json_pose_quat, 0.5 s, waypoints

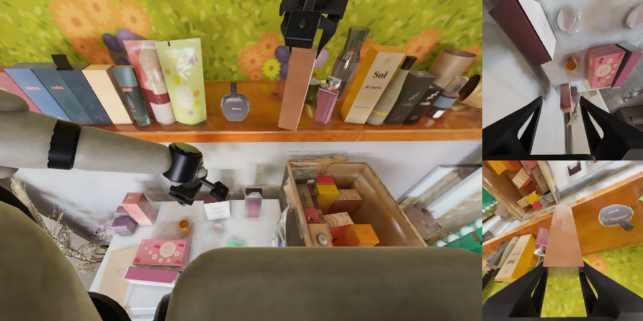R 489 -75 556, 31 -14 -94, 39 92 -1, 47. L 376 224 193, 8 30 -95, -96 27 0, 63. Base. Camera 63 60 671, 69 0 -72, 0 -100 0
{"right": {"position": [0.489, -0.075, 0.556], "rotation": [0.169, 0.196, 0.965, -0.037], "gripper": 0.047}, "left": {"position": [0.376, 0.224, 0.193], "rotation": [0.122, -0.597, 0.787, 0.095], "gripper": 0.063}, "base": [0.000, 0.000, 0.000]}

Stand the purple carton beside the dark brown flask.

{"right": {"position": [0.532, -0.034, 0.555], "rotation": [0.171, 0.145, 0.974, -0.026], "gripper": 0.041}, "left": {"position": [0.359, 0.241, 0.134], "rotation": [0.099, -0.665, 0.734, 0.095]}}
